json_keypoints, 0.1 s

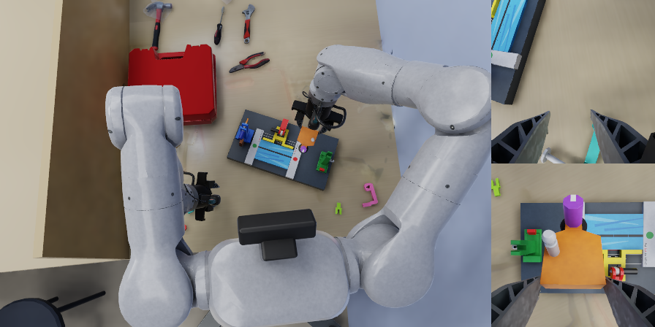R 384 -185 175, -17 8 -98, 44 90 -1, 52. L 239 121 73, 24 -46 -86, -93 15 -34, 39. Camera 22 50 1057, 30 -3 -95, -10 -99 0
{"right": {"points": [404.8, -194.7, 293.0, 368.6, -217.8, 175.4, 399.9, -153.1, 174.9]}, "left": {"points": [210.2, 176.6, 175.3, 211.5, 125.8, 62.8, 266.0, 117.1, 82.6]}}

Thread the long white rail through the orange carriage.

{"right": {"points": [408.5, -196.2, 298.3, 382.5, -203.1, 180.4, 395.8, -175.0, 179.9]}, "left": {"points": [219.5, 193.1, 178.8, 221.1, 152.6, 61.9, 274.3, 135.1, 84.2]}}
